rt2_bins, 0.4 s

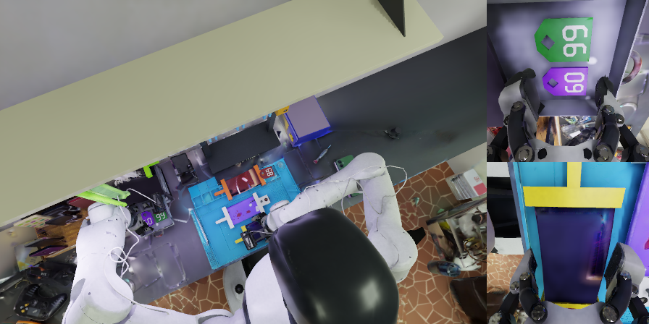R 203 2 15, -1 31 -95, 100 2 0, 96. L 414 385 138, 0 -19 -98, -100 1 0, 69. Camera 190 89 1228, 24 -11 -96, -41 -91 0

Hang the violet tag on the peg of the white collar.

0 128 128 134 128 128 128 52 128 128 123 128 128 128 163
